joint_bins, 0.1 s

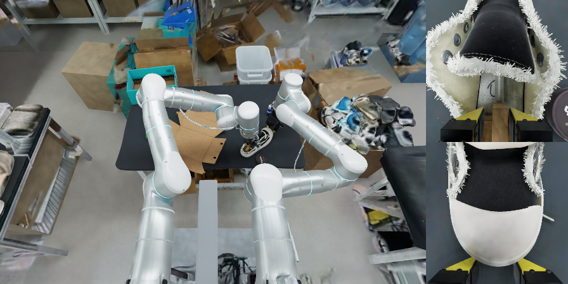R joints 5 82 -7 113 -90 3 -9, 753 -382 26, -9 11 -99, 75 66 0, 37. L joints 135 26 -19 105 86 36 -127, 609 -220 55, 12 -13 -98, -74 -67 0, 27. Camera -117 -18 1266, 53 2 -85, 0 -100 -2

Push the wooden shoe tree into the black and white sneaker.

128 128 128 128 128 128 128 107 127 130 127 129 127 126 129 83
